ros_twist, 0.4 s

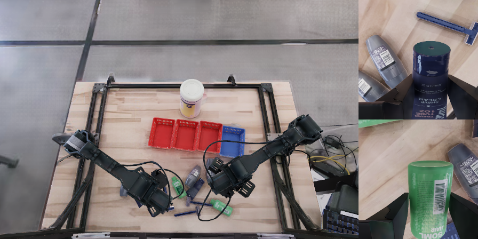R -151 -192 94, 1 0 -100, 63 78 1, 38. L -214 136 124, 0 0 -100, -83 -55 0, 29. Camera -302 3 1050, 41 1 -91, 0 -100 -1

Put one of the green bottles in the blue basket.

right_twist: {linear: {x: 0.054, y: -0.003, z: 0.008}, angular: {x: 0.00, y: -0.01, z: 0.14}}
right_gripper: {position: 0.023}
left_twist: {linear: {x: 0.000, y: 0.000, z: 0.000}, angular: {x: 0.00, y: 0.00, z: 0.00}}
left_gripper: {position: 0.018}
